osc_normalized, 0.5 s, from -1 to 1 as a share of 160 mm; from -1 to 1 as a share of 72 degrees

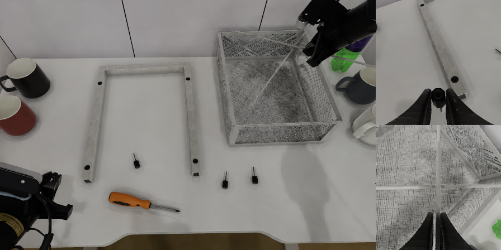R 498 -297 215, 49 15 -86, 71 -64 29, 4. L 223 276 127, 81 -9 -58, -25 -95 -20, 13. Camera 20 4 643, 54 -1 -84, -3 -100 0

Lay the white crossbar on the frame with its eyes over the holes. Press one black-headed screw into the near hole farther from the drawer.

[0.001, -0.002, -0.003, 0.001, 0.000, 0.004, 1.00, -0.038, 0.021, -0.017, -0.070, -0.023, 0.050, 1.00]
